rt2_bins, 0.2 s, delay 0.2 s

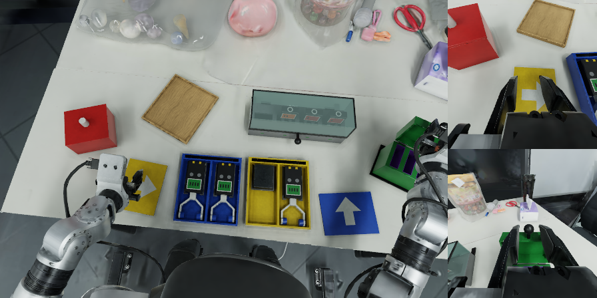R 405 -387 150, 93 -34 -16, -35 -94 -1, 31. L 243 251 46, 74 0 -68, 0 -100 0, 35. Camera 94 17 692, 34 5 -94, 15 -99 0

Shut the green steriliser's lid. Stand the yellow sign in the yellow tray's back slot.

0 128 128 128 128 128 128 160 126 126 125 127 129 125 147
